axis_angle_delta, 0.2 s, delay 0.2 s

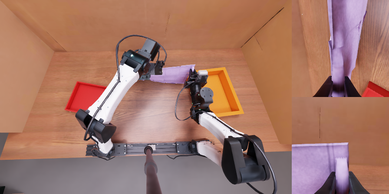R 402 -231 242, 100 0 0, 0 -100 5, 11. L 407 39 257, 48 -2 -88, -88 0 -48, 11. Camera 63 32 796, 33 -1 -94, -2 -100 0

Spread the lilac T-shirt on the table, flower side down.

right position: -5.1 0.0 -4.3; rotation: 0.61 0.79 0.10 3.7; gripper: 0.0
left position: -5.1 -0.2 -2.5; rotation: 0.30 0.94 0.16 3.7; gripper: 0.0
